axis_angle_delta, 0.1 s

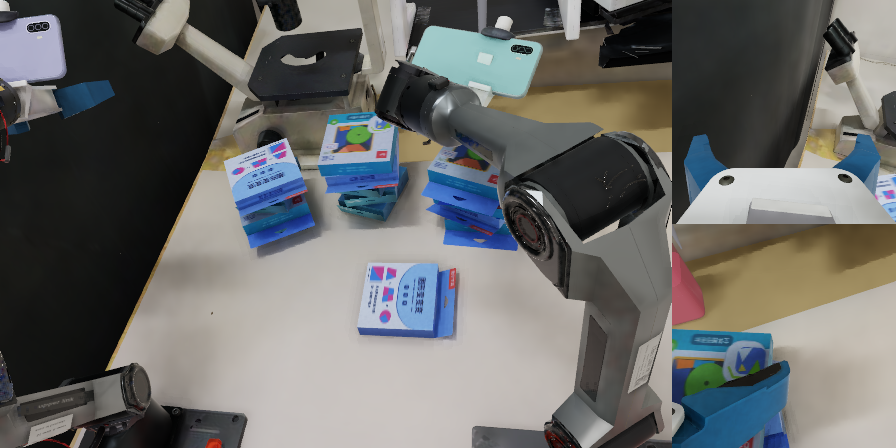R 431 -166 145, 64 -28 -71, -40 -92 0, 128. L 350 410 321, 83 25 -49, 32 -95 4, 128. Camera -256 -188 761, 62 26 -74, 16 -97 -21

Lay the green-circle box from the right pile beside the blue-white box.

right position: 0.0 -0.2 -2.4; rotation: 0.40 0.87 0.30 1.3; gripper: 12.8
left position: 0.0 0.0 0.0
